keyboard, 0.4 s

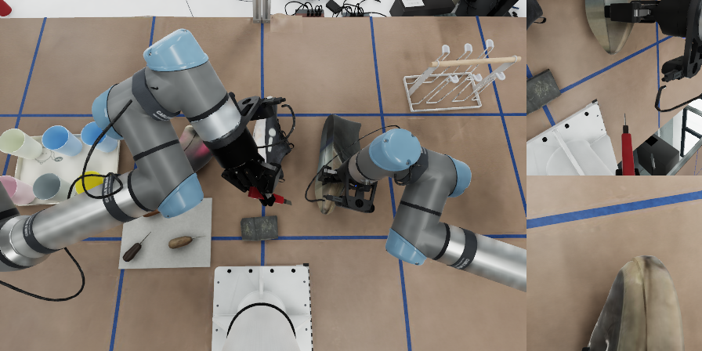R 211 792 198, -12 99 2, -97 -12 20, 66. L 11 558 111, 44 72 -53, 78 -60 -17, 11. Camera 859, 1 96 27, 100 -1 0

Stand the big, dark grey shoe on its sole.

R> r3 x41 L> x11
